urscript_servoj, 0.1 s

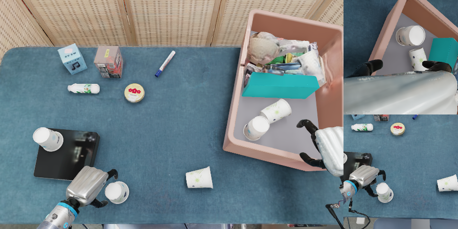R joints 24 -50 2 -107 -74 75 -12, 397 -359 260, 36 28 -89, 89 18 42, 67, tips -1 88 128, -10 143 143, -21 77 98, -34 85 78, -49 82 69. L joints -19 -80 -12 -117 55 49 55, 279 169 88, -11 -36 -93, 95 -31 0, 67, tips -11 83 131, 0 139 143, 12 80 93, 28 85 80, 45 83 72. Camera 236 -16 855, 36 0 -93, 1 -100 1
servoj([0.4170, -0.8789, 0.0268, -1.8735, -1.2969, 1.3016, -0.2127]) # right
rq_move(82) # right
set_thumb([-0.001, 0.088, 0.128]) # right
set_index([-0.010, 0.143, 0.143]) # right
set_middle([-0.021, 0.077, 0.098]) # right
set_ring([-0.034, 0.085, 0.078]) # right
set_little([-0.049, 0.082, 0.069]) # right
servoj([-0.3245, -1.3903, -0.2100, -2.0434, 0.9609, 0.8613, 0.9664]) # left
rq_move(78) # left
set_thumb([-0.011, 0.083, 0.131]) # left
set_index([0.000, 0.139, 0.143]) # left
set_middle([0.012, 0.080, 0.093]) # left
set_ring([0.028, 0.085, 0.080]) # left
set_little([0.045, 0.083, 0.072]) # left

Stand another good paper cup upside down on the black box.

rq_move(62) # right
set_thumb([-0.001, 0.088, 0.127]) # right
set_index([-0.010, 0.142, 0.143]) # right
servoj([-0.3213, -1.4563, -0.1969, -1.9891, 0.9783, 0.8714, 0.9692]) # left
rq_move(58) # left
